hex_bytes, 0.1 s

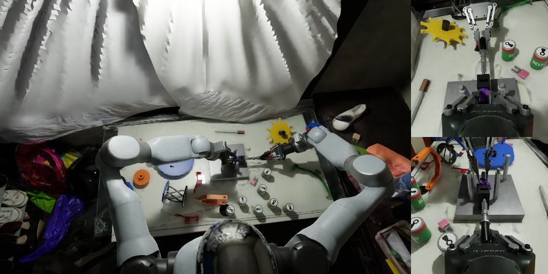R 290 1164 485, -76 65 -6, -7 0 100, 17. L 149 1137 472, 62 77 15, 8 13 -99, 19. Camera 1230, 0 89 46, 100 0 0

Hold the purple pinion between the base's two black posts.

810802819800800800FFF800800800800800800FFF
